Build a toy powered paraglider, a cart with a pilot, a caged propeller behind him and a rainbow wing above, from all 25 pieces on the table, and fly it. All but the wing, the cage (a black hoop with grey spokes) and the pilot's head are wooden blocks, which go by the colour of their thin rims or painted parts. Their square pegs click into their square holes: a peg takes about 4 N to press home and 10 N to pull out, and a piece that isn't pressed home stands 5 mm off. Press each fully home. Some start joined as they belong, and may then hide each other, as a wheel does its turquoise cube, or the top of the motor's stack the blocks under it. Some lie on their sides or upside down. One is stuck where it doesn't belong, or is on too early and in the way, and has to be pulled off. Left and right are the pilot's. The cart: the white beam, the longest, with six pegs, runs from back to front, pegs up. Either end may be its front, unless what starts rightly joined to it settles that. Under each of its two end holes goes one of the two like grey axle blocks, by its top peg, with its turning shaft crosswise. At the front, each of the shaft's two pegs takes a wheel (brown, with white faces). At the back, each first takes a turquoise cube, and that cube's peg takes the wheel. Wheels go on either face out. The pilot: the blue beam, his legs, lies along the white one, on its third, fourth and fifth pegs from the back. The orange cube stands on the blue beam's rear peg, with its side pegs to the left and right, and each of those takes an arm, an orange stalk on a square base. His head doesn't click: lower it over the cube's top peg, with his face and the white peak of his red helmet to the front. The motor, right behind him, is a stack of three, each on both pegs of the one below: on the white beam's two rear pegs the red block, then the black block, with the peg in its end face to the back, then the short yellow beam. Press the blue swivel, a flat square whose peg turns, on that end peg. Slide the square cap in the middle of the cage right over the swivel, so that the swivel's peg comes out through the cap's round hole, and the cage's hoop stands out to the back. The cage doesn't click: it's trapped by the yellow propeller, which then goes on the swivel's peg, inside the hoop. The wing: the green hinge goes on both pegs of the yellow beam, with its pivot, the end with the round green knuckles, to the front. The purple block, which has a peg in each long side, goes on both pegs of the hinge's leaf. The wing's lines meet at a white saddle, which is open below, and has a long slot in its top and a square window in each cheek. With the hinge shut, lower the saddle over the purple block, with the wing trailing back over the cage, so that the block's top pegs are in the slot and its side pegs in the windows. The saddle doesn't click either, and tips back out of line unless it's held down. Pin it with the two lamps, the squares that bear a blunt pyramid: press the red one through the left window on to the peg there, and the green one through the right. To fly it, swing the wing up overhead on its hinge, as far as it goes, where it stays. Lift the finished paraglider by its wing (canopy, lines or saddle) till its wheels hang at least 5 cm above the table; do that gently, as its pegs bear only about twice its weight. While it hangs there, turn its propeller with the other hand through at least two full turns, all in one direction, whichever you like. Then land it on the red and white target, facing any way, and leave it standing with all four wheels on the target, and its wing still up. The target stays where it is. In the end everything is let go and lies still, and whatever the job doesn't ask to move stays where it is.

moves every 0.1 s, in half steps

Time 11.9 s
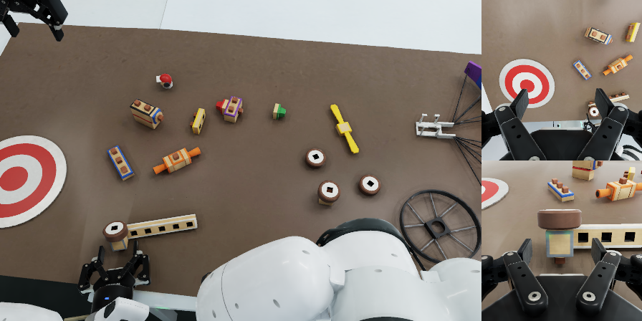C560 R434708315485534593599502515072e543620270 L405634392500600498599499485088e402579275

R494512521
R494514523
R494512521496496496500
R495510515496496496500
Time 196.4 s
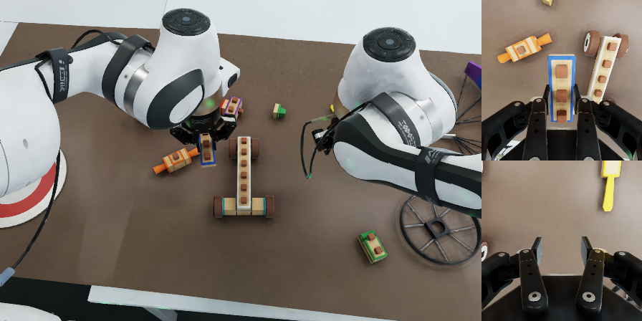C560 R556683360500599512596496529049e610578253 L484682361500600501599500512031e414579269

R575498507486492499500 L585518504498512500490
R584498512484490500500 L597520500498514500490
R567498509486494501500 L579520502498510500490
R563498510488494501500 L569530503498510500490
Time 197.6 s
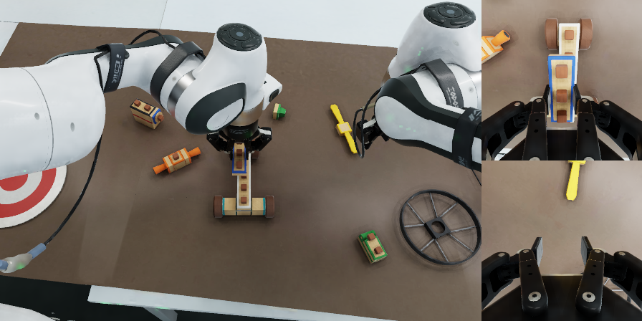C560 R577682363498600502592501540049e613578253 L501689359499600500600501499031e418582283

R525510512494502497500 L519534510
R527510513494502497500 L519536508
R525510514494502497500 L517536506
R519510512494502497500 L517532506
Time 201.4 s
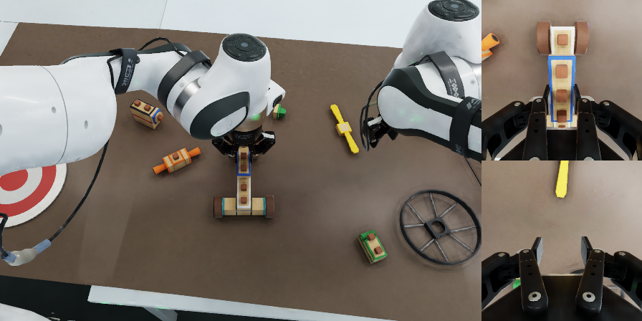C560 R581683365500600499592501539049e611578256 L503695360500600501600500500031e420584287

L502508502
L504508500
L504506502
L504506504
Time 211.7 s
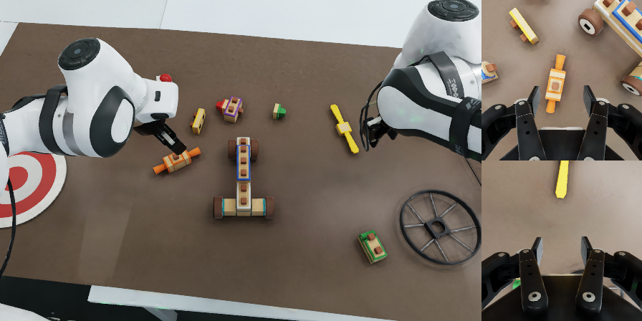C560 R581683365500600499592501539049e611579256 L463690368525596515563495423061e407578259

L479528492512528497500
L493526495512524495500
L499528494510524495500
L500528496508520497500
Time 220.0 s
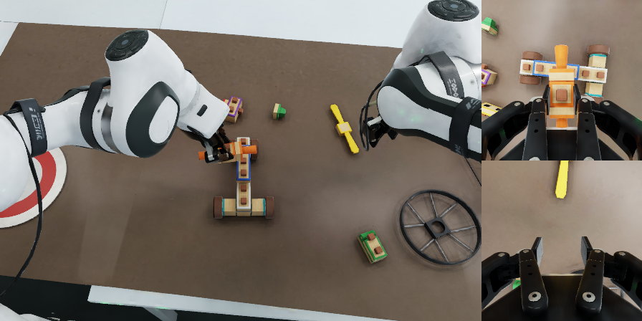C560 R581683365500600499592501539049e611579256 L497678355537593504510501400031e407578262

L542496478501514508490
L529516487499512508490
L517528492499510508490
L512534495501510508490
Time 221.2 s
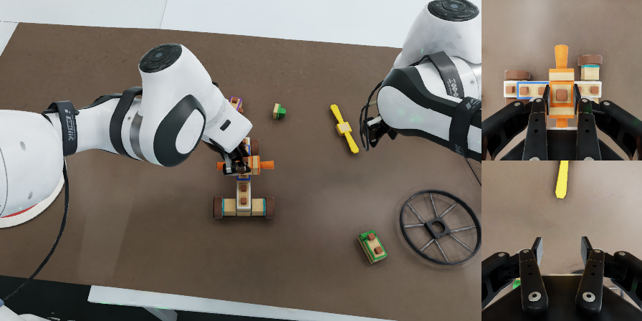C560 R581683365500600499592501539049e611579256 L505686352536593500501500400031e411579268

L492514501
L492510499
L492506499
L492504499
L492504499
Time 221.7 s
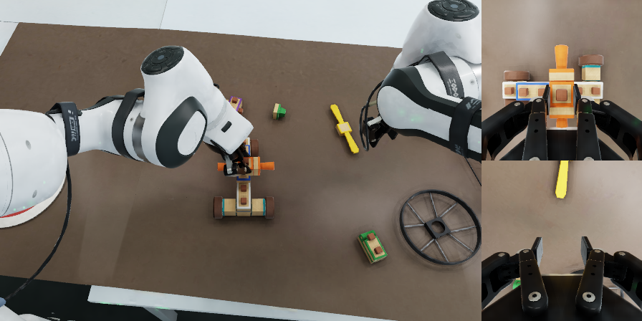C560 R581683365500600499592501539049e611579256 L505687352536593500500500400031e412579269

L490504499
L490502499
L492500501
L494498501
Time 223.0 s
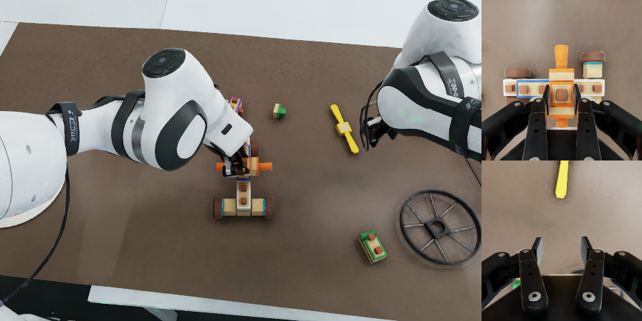C560 R581683365500600499592501539049e611579256 L504687352534594502500502400031e411579268

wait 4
L500504500
L500508500498500498490
L500508500
L502508500
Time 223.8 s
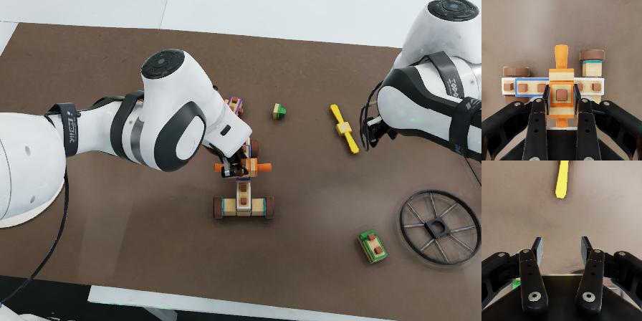C560 R581683365500600499592501539049e611579256 L504688352534594502500501400031e411579268

L504506502
L504504502
L506504503
L506504503
L506506503
L506506503
L506506503
L506506503
L506506503
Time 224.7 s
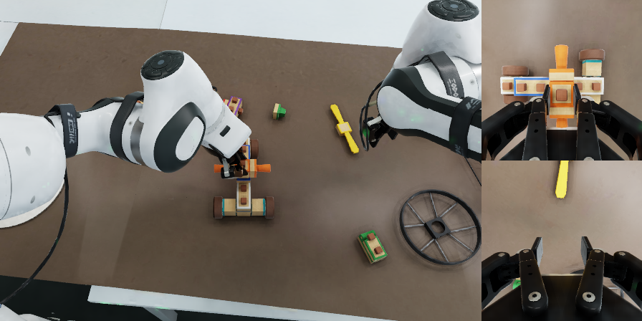C560 R581683365500600499592501539049e611579256 L503688351534594501501501400031e411579268

L506508503
L506508503
L504508504
L504506502
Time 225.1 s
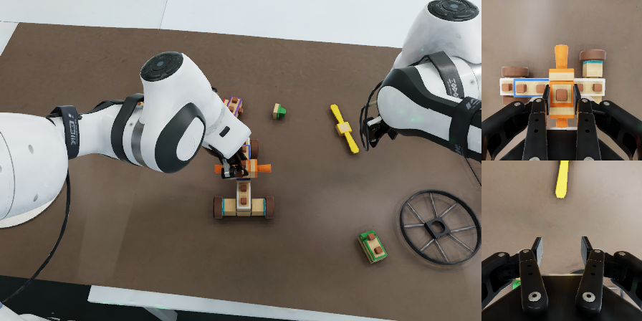C560 R581683365500600499592501539049e611579256 L504689352535594501501501400031e412579269

L504504502
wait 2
L502504500
L502504500
L502504500
L502504500
L502508500
L502512498
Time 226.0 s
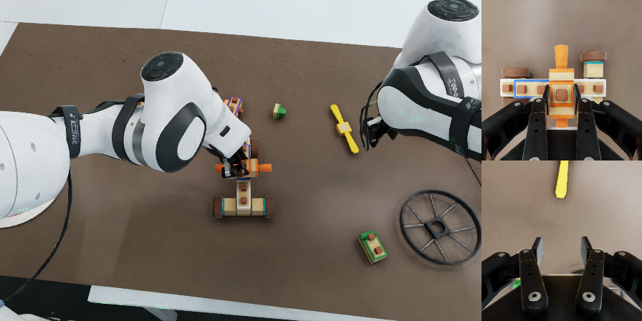C560 R581683365500600499592501539049e611579256 L504690352535594501500501400031e412579269

L502512498
L500506500
L500498498
hold
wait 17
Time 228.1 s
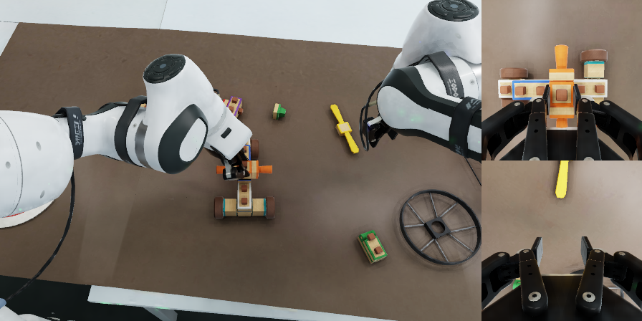C560 R581683365500600499592501539049e611579256 L505691352535594501500501400031e413579270

hold
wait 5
L496508502
L496514500
L496520498
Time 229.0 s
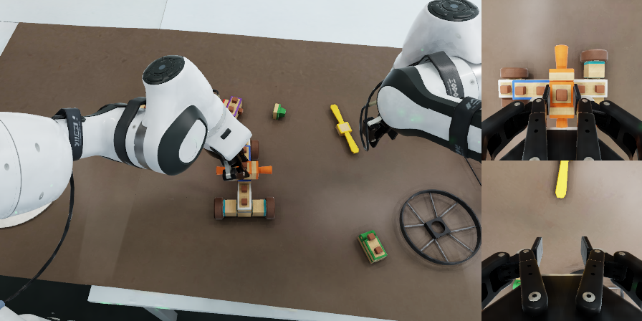C560 R581683365500600499592501539049e611579256 L504691352535594501500501400031e412579270

L496524498
L494528497
L494532497498502502490
L496532498
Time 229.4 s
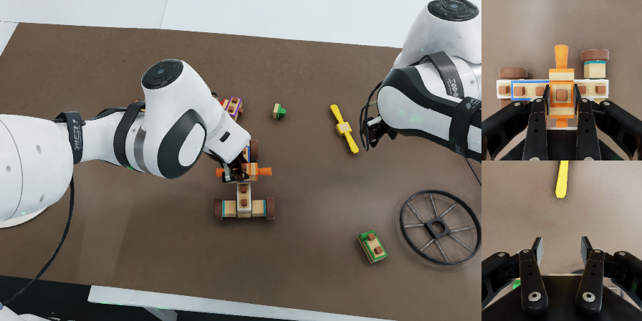C560 R581683365500600499592501539049e611579256 L504692351535594502501501400031e412579270

L496538498
L494544497496504504490
L493550495496504504490
L493550495496504504490
L493550495496504504490
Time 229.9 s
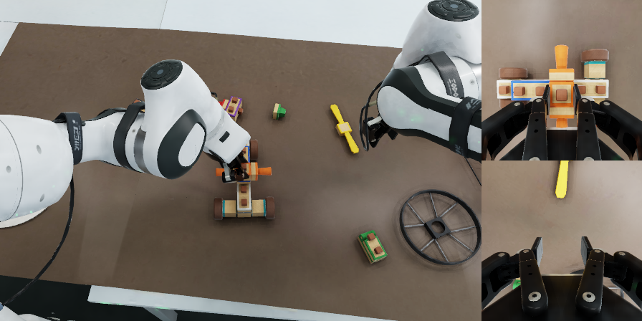C560 R581683365500600499592501539049e611579256 L504692351536593502501501400031e412579270

L493550495496504504490
L493550495496504504490
L493550493494504505490
L493550493494504505490
L498526496496504504490
L502500500498504502490
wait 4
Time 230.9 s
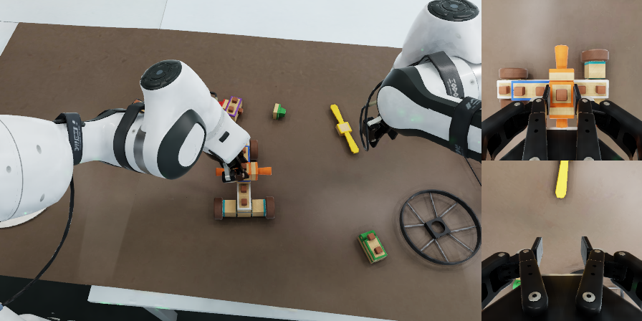C560 R581683365500600499592501539049e611579256 L504692351536593502501502400031e412579270

L502500500498502502517
L502500502498502502517
L502502502500502502517
L503500506500502502511
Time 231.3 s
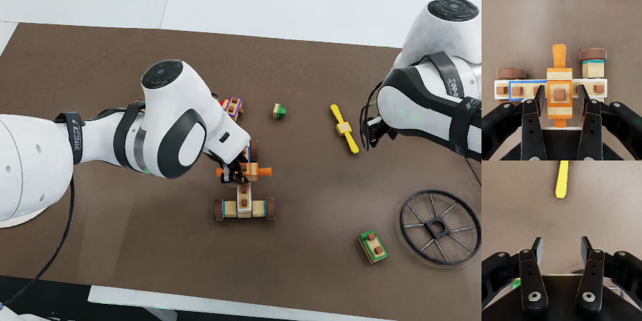C560 R581683365500600499592500539049e611579256 L504692350535594500500500400048e412579270

L503498508
L503498508
L503500508
L503502508
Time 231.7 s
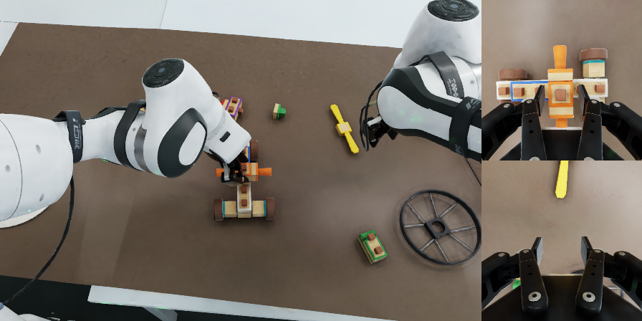C560 R581683365500600499592500539049e611579256 L504692351535594501499501400048e412579270

L503502506
L501504506
L500504504
R514504482 L494478503
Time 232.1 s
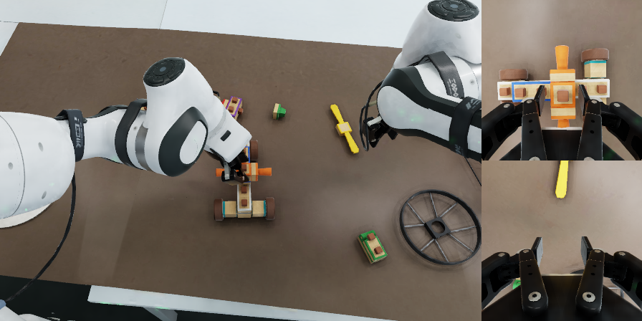C560 R581683365500600499592501539049e611578256 L504692351535594501499501400048e413579270

R530506463 L490450501
R548512441500498500514 L482430504
R560514422502498502514 L475416507
R563512411502498504514 L466414505502496502500
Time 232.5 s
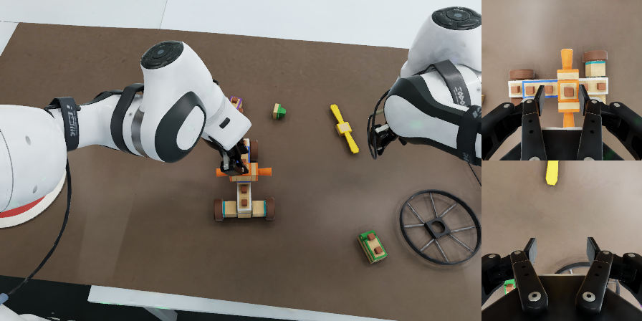C560 R588686361503600496592499539062e614578254 L504685354535594500499500400048e412579269

R563508405505500508515 L454428523500494504500
R561508403507500509514 L444442540501492506500
R559512404509498509513 L437456557501492506500
R539508426511498507500 L454470543500494504500
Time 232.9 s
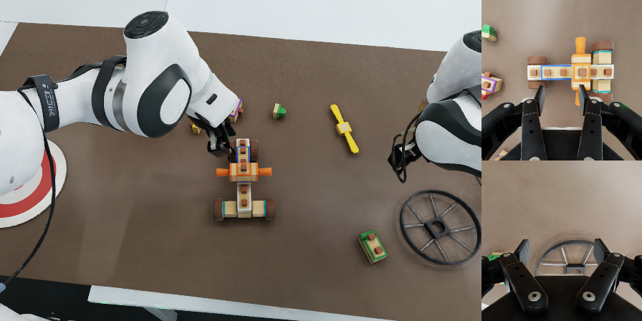C560 R598689350503600495592500539076e623578245 L496677361532595501501501400048e409579267

R535512428511498507500 L456480547499494506509
R537514428511498507500 L459488550499496506509
R547520423511498505500 L454494565497496508508
R536514438511500505500 L467496554496496504500
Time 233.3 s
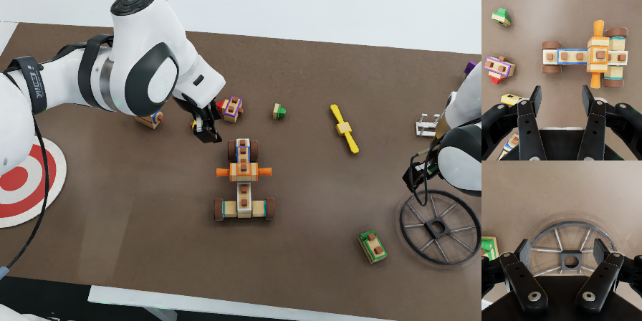C560 R604692341502600495592500539076e629580237 L488675369528596502504501400057e409579270

R534518436511498507500 L468502558496496504505
R536522434511498507500 L468504564499496506505
R543530427511498505500 L459504572499498508505
R532522440511498505500 L471502555
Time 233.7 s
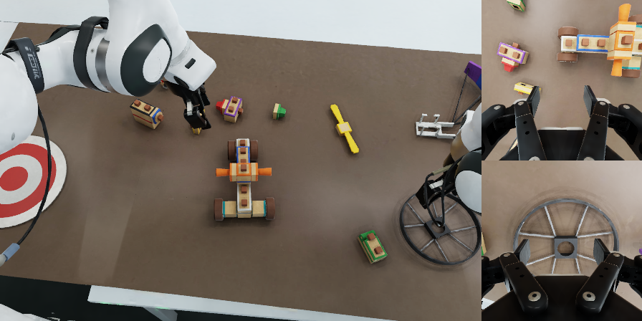C560 R610696334502600495593500538076e632581231 L483676377525597502506500400062e411580275

R525528447513496507500 L470504557498498504505
R519532454513496507500 L468506562498498504505
R521542454511496507500 L461506572499498506505
R516534462511496507500 L471504555
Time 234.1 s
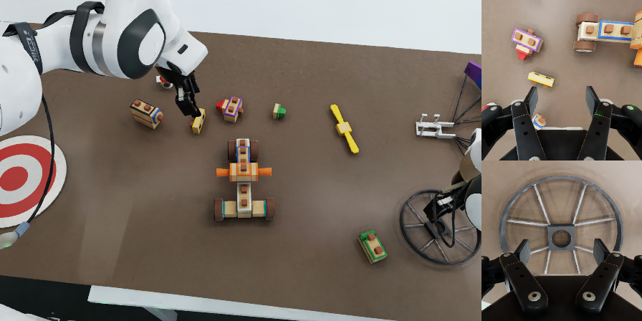C560 R615702327502600495593500537076e634583225 L476677388521598502510500400067e412581282

R507528473511494505500 L470506559498500504500
R500524484511492505500 L470510563499500506500
R497526488511492505500 L461510572499500506500
R497520490511494505500 L472506557
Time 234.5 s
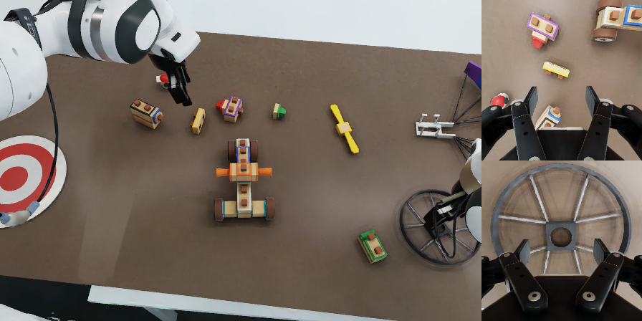C560 R616706325501600496593500537076e635583225 L470679397517598502512500401067e413583289

R499514492508494503500 L472510561498500504500
R501508494508494503500 L470512565499500506500
R502504496508494501500 L465514574499500506500
R502502498508494501500 L476510557
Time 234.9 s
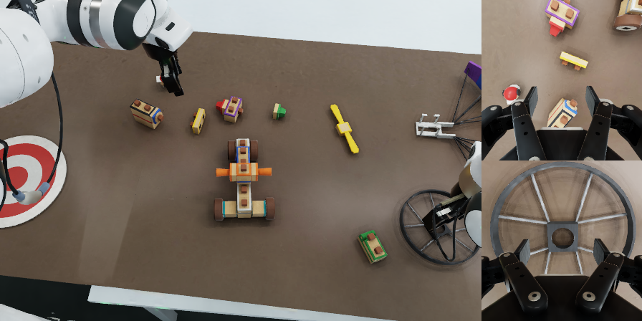C560 R616707325500600497593501537076e635583225 L464682407514599501514499401067e414587296

R502502496506494501500 L474514561498500504500
R501502494506494501500 L470516565499500506500
R499498494504496502500 L465518574501500508500
R498496496 L476514559
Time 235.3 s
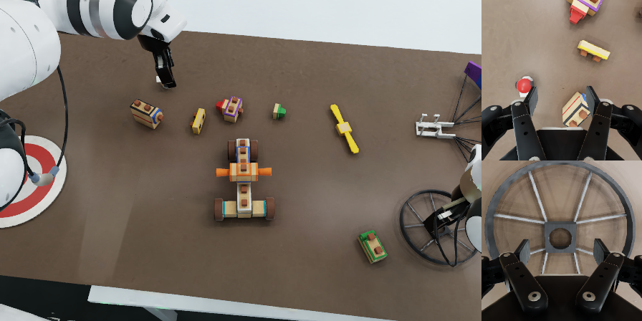C560 R617709325500600499592500539076e634583224 L457685416510599501516500401067e415591304

R496492498 L476520561500500504500
R496492498 L474524563498500504500
R496492498 L469526569499498506500
R498496498 L478520557
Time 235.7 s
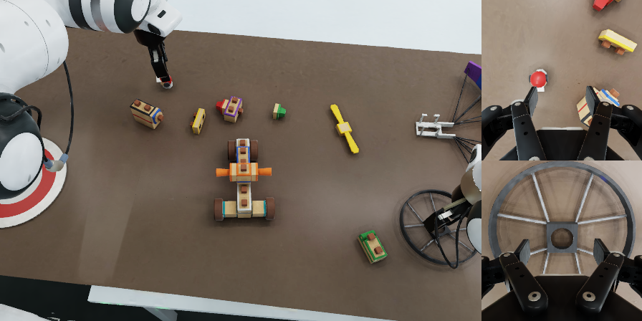C560 R616708325500600501592500539076e635583223 L452690425507600501518499402067e416596311

L483526552500500504500
Re510504501 L488526543
R504502498e510504501 L490526539500502504500
L491522535
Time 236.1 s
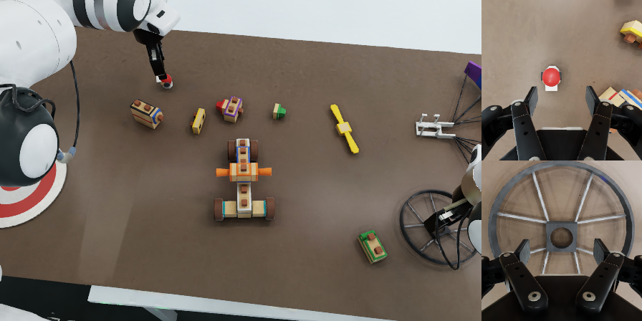C560 R616708325500600501592500540076e635584222 L449696431504600500519500402067e416601317

L493518531500502502500
R496500500 L498508520
R494498501 L501506514
R494498503 L505504508
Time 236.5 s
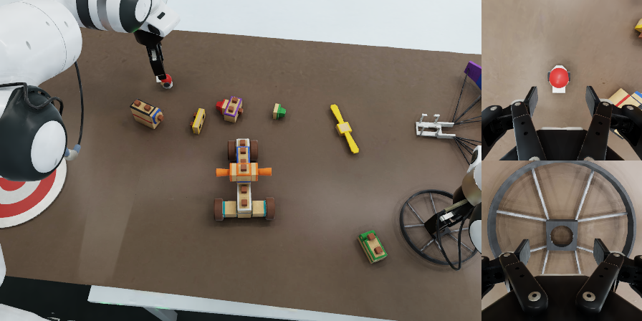C560 R616708324500600500592500540076e636584222 L447699434504600500520499402067e417604320

R496498504 L505506506
R500498504 L505508506
R502498504 L505510506
R504498504 L505508508
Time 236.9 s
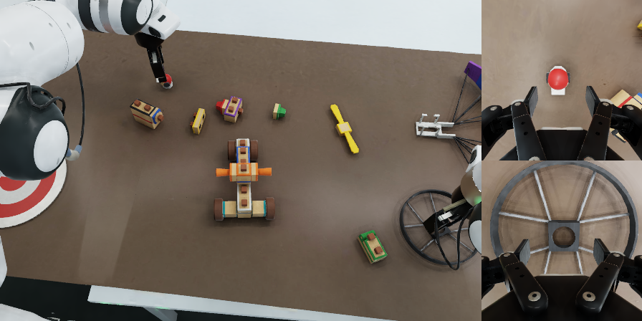C560 R616708324499600500592501539076e637584222 L447702433503600499520498402067e417605321

R502498504 L507504507
L507498509506502499500
L507494509506502499500
L507492509506502499500
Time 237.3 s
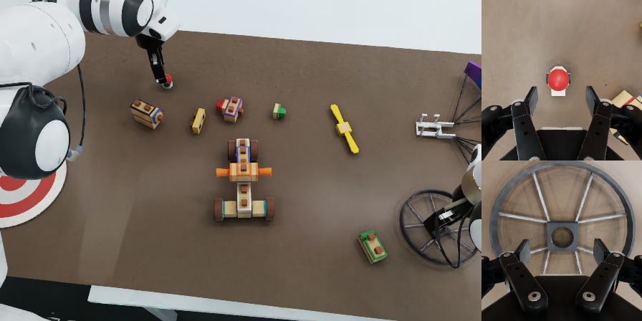C560 R616707324500600500592500539076e637584222 L447703433503600499520498402067e417605321

L507492507
L509492507
L507494505
L506494501
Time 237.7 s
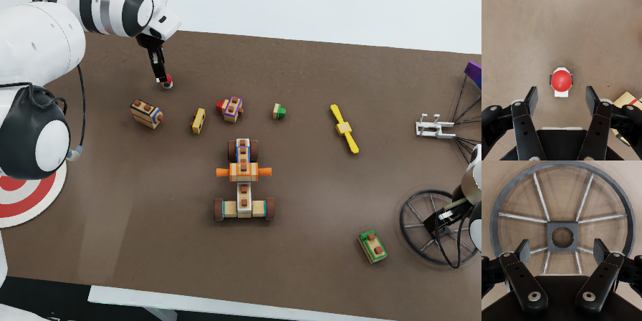C560 R616707324500600500592500539076e637584222 L448702435503600501520500402067e417605321

L504496498
L502496496
L500496496
L500496496
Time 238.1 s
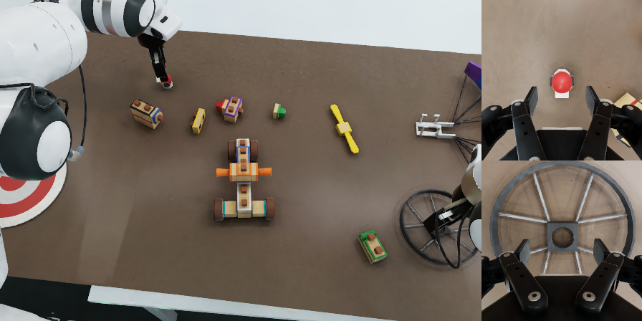C560 R616707324500600500592500539076e637584222 L448702435503600501519501402067e417605321

L500496496
L500496496
L500498496
L502498496
L501500494
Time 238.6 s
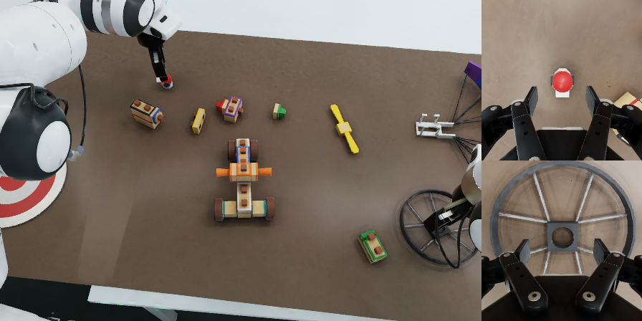C560 R616707324500600500592500539076e637584222 L448702435503600502519501402067e417605321

L501500494
L501500494
L501500494
L502500496
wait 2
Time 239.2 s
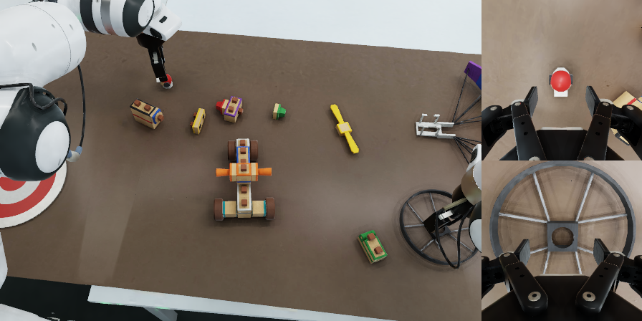C560 R616707324500600500592500539076e637584222 L448702434503600501519501402067e417605320

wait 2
L502514500
L504528500
L504538502
L504542504
L505544508
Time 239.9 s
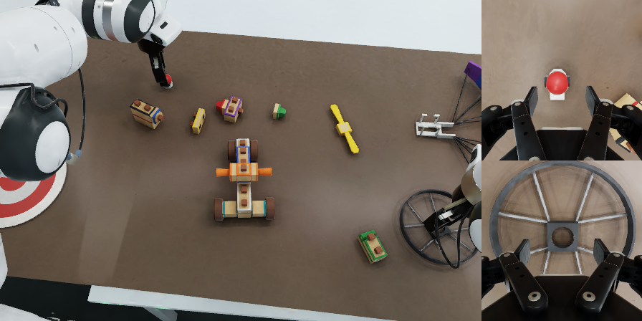C560 R616708324500600500592500539076e637584222 L447705433503600501519500402067e417605320

L505542512
L505538514
L508536515
L508534515
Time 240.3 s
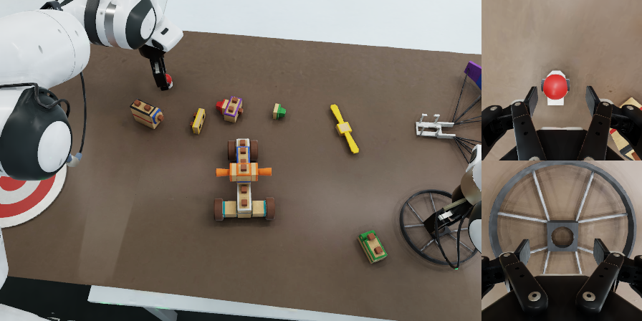C560 R616708324500600500592500539076e636584222 L447709433503600501519500402067e418606321

L508532515
L508530515
L508522515
L507516513
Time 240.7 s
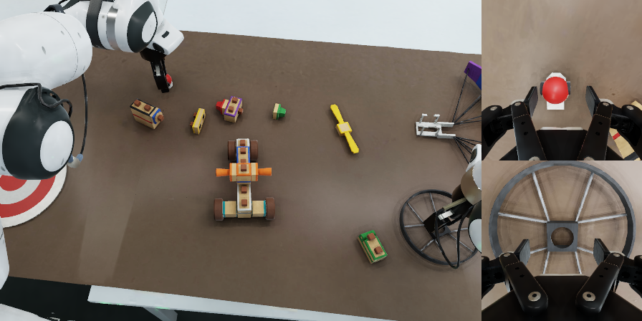C560 R616708324500600500592500539076e636584222 L447711433503600501519500402067e418606322

L507514513
L507512513
L507512513
L507512513
L507512513
L507510511
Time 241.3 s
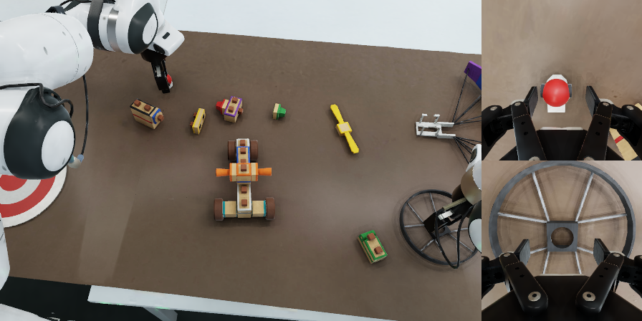C560 R616708325500600500592500539076e636584222 L448713433503600501519500402067e418607322

L505504512502500498460
L503500510500500498460
L501498506500500498460
L498496502500500498460
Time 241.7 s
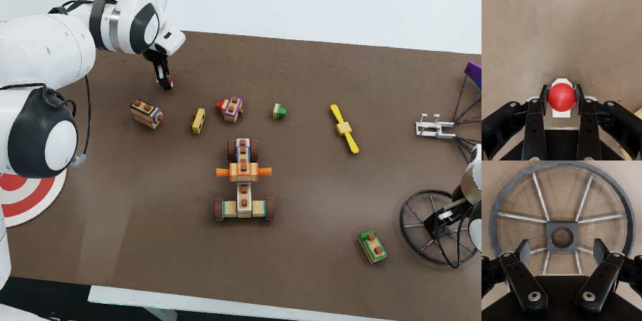C560 R616708325500600500592500539076e636584222 L449713435504600502519501402038e418608323

L498498498500500498462
L496500496498500500462
L496500496498500500462
L498500496
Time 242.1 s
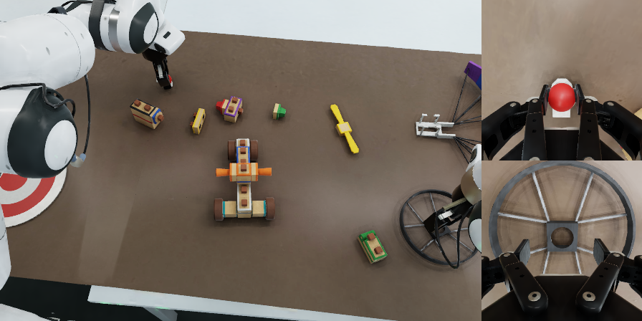C560 R616708325500600500592500539076e636584222 L448713435504600502519501402038e418608323

L498498496
hold
hold
hold
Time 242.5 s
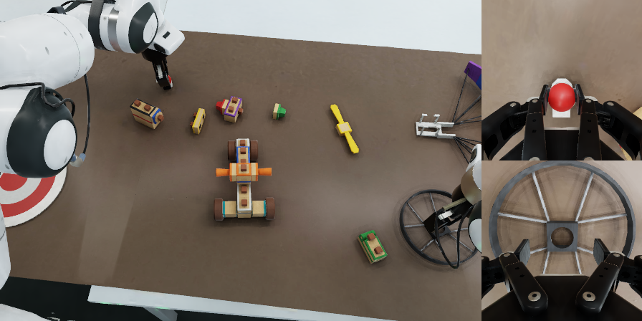C560 R616708325500600500592500539076e636584222 L448713434504600501519500402038e418608323

hold
hold
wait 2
L502476498
L502450496
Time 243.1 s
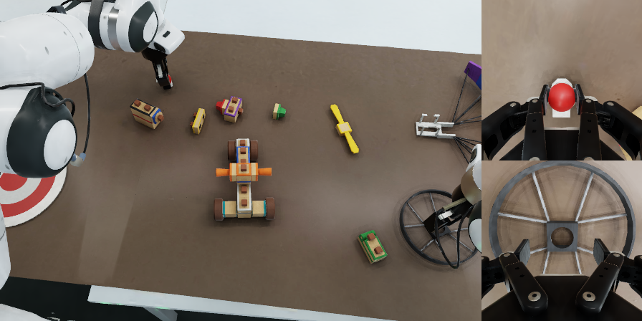C560 R616708325500600500592500539076e636584222 L449712435504600501519500402038e418608323

L514428477502514500490
L524412455502528502490
L535412430502542502490
L538418414502548504490
